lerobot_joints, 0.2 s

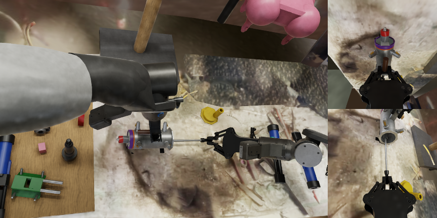R joints 85 73 -123 -103 23 -16 15, 391 -181 27, 36 71 -61, 86 0 51, 8. L joints -111 19 125 -94 104 -40 30, 394 8 86, 0 -27 -96, 100 0 0, 18. Camera 154 193 707, 43 -30 -85, -11 -95 28
{"right_j1.pos": 84.9, "right_j2.pos": 72.7, "right_j3.pos": -123.2, "right_j4.pos": -103.3, "right_j5.pos": 22.9, "right_j6.pos": -15.5, "right_j7.pos": 15.2, "right_grip.pos": 12, "left_j1.pos": -111.4, "left_j2.pos": 18.5, "left_j3.pos": 125.3, "left_j4.pos": -94.5, "left_j5.pos": 103.5, "left_j6.pos": -40.5, "left_j7.pos": 30.0, "left_grip.pos": 25}

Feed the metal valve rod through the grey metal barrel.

{"right_j1.pos": 84.5, "right_j2.pos": 70.7, "right_j3.pos": -123.0, "right_j4.pos": -105.0, "right_j5.pos": 23.6, "right_j6.pos": -12.7, "right_j7.pos": 13.6, "right_grip.pos": 8, "left_j1.pos": -111.4, "left_j2.pos": 18.5, "left_j3.pos": 125.3, "left_j4.pos": -94.5, "left_j5.pos": 103.5, "left_j6.pos": -40.5, "left_j7.pos": 30.0, "left_grip.pos": 0}
